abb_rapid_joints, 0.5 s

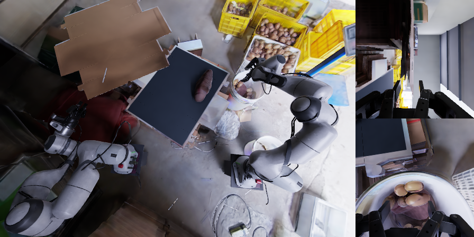R joints -31 52 32 -91 -16 146 -53, 739 -470 389, 19 24 -95, 79 -61 1, 75. L joints -5 -62 97 -158 -35 131 40, 299 724 623, 94 -35 3, -3 0 100, 40. Camera 24 10 1466, 26 6 -96, 10 -99 -4
T_ROB_R: MoveAbsJ [-31.0,52.4,31.6,-91.1,-15.6,146.4,-53.0], vmax, fine, tool0;
T_ROB_R: g_MoveTo 74.8;
T_ROB_L: MoveAbsJ [-5.1,-61.8,97.0,-157.9,-35.1,130.6,40.3], vmax, fine, tool0;
T_ROB_L: g_MoveTo 40.0;

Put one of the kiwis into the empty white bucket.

T_ROB_R: MoveAbsJ [-28.3,60.5,30.4,-82.6,-16.4,144.9,-56.2], vmax, fine, tool0;
T_ROB_R: g_MoveTo 75.4;
T_ROB_L: g_MoveTo 39.8;
